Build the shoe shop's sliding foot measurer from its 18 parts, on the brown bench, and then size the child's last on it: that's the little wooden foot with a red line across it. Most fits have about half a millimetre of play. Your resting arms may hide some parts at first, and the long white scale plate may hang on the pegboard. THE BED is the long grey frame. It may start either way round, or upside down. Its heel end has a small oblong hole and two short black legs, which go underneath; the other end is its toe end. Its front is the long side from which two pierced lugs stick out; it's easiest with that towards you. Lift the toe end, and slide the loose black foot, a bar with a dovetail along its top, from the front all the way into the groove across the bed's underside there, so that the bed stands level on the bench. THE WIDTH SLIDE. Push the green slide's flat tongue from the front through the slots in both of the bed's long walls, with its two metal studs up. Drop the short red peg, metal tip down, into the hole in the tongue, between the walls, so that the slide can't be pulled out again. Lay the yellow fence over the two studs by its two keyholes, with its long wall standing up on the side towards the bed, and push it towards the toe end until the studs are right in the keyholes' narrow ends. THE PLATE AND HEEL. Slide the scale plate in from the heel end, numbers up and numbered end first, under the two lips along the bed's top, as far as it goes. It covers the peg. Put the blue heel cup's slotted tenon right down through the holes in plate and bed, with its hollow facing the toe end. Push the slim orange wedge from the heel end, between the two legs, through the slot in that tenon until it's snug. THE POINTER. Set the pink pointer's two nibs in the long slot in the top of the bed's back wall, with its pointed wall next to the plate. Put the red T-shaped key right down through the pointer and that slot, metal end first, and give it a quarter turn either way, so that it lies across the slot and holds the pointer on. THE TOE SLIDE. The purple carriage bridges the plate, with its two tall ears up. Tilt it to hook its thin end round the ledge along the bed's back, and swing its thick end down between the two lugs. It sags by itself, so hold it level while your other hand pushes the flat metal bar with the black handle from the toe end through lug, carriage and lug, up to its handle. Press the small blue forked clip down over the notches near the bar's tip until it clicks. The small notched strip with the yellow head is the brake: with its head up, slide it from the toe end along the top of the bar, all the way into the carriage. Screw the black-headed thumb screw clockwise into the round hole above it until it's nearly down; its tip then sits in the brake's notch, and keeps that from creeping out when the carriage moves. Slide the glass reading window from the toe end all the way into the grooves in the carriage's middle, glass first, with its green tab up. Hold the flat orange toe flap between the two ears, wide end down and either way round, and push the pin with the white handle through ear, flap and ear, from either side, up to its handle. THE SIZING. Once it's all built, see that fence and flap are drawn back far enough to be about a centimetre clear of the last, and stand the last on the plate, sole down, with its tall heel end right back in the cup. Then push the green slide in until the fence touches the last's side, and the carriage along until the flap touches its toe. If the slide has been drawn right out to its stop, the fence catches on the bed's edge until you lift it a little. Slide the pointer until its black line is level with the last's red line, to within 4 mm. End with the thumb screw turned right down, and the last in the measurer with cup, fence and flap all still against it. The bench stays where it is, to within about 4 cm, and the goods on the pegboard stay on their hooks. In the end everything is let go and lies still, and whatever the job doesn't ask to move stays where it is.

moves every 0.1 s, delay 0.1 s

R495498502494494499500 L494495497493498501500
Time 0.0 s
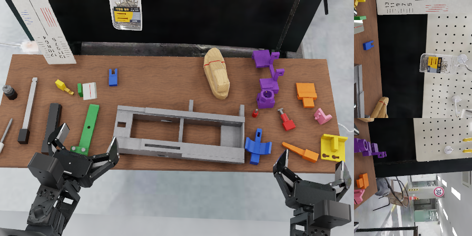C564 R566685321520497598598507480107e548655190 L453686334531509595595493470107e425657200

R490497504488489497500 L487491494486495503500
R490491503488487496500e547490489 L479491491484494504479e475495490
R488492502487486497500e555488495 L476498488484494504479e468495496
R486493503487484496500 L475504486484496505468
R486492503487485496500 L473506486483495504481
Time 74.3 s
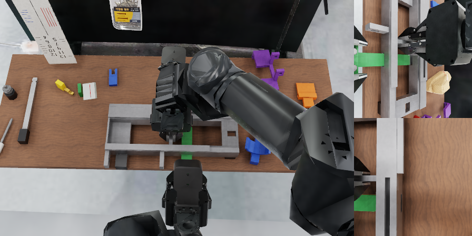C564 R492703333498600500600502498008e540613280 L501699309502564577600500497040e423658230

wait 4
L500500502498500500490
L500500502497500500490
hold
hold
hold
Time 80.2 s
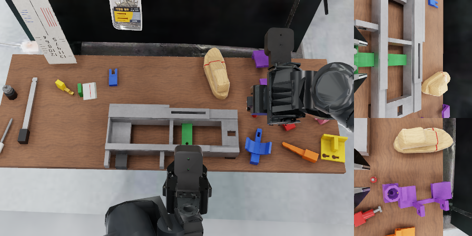C564 R542692346499594535600501499026e587610266 L501699315502565576600500497040e424657236

R504504498
R504504499
R504504499
R505504499
R505504499
R505504499
R505504499
R505504499
R504503499
R503502499
hold
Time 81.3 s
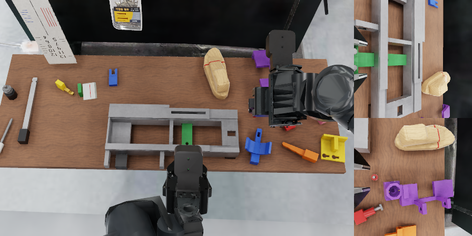C564 R543692346500594535600501499026e587610266 L501699315502565576600500497040e424657236

hold
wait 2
R499510504
R497519507
R496515504
R496512503
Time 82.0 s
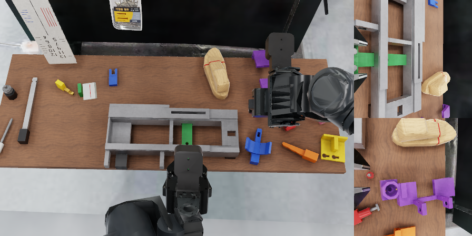C564 R544697347500594535600500499026e585611267 L501699315502565576600500497040e424657236

R497513505
R497511503
R497509502
R498509503
R498507501
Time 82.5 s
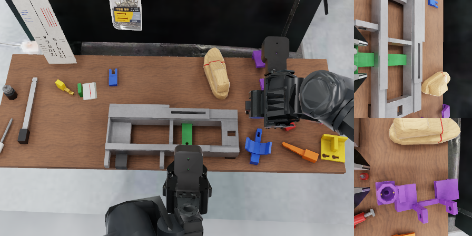C564 R543702349500594535600500499026e582613269 L501699315502565576600500497040e424657236

R498503500499500500474
R498501500500500501474
R498500500500500501486
R499500500500500500495
R499500500500500500495
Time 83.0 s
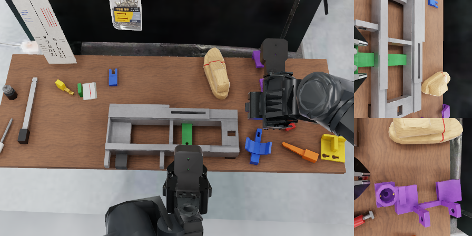C564 R543704349500594535600500498006e581614269 L501699315502565576600500497040e424657236

R499500500500500500495
R499492500
R499484500
R499486502
R499492504
R499497502
